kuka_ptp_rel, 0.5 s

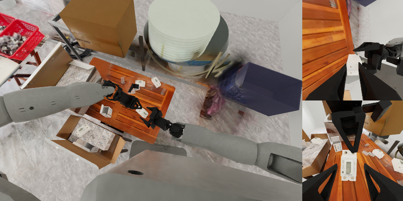R joints -29 -38 91 104 -33 6 -13, 329 138 171, 40 88 -27, 91 -41 0, 69. L joints 41 70 -83 -111 100 42 6, 352 175 199, -10 -68 -73, -32 -67 67, 29. Torso joints -337. Base. Head 9 69. Camera 150 70 873, 35 6 -93, 16 -99 0

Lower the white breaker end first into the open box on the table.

R: PTP_REL {A1 0.63, A2 3.19, A3 0.09, A4 -5.85, A5 1.14, A6 2.62, A7 8.99}
R: GRIP(87.1)
L: PTP_REL {A1 6.53, A2 4.37, A3 -3.74, A4 -2.15, A5 -18.27, A6 4.46, A7 11.07}
L: GRIP(22.5)
